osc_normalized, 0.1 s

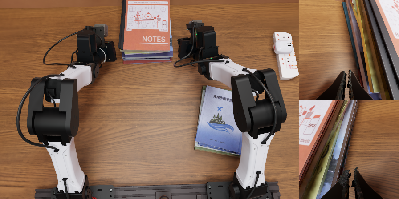R 549 -101 53, 72 36 -59, 22 -93 -30, 3. L 545 167 51, 73 -33 -60, -17 -94 31, 2. Camera 32 35 897, 32 -1 -95, -3 -100 0

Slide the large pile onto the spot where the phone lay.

[0.000, -0.001, 0.002, 0.000, 0.000, 0.000, 0.97, 0.000, 0.000, 0.000, 0.000, 0.000, 0.000, 0.97]
